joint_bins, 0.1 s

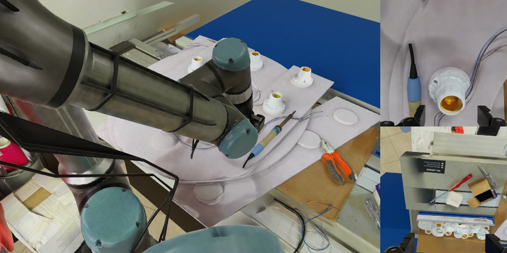R joints 46 -127 110 -96 -70 -41, 376 -332 476, 50 -1 -87, -2 100 -3, 88. L joints 68 -97 138 -149 -83 -21, 454 278 159, 34 1 -94, -1 100 0, 68. Camera -121 -10 768, 55 46 -70, 64 -77 0

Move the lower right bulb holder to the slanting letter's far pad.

128 128 128 128 128 128 255 128 129 129 126 128 128 197
